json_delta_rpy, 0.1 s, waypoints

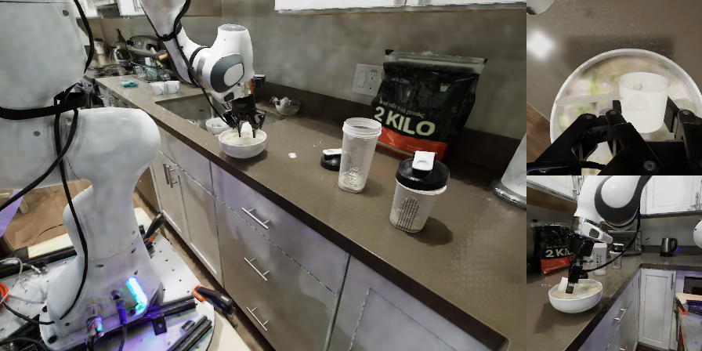R 498 206 70, 26 21 -94, 64 -77 1, 45. Camera -23 -491 408, 56 66 -50, 76 -65 0

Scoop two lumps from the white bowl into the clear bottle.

{"arm": {"position": {"x": -19.3, "y": 0.9, "z": 10.6}, "rotation": {"roll": 4.2, "pitch": -1.7, "yaw": -1.0}, "grip": 0.06}}
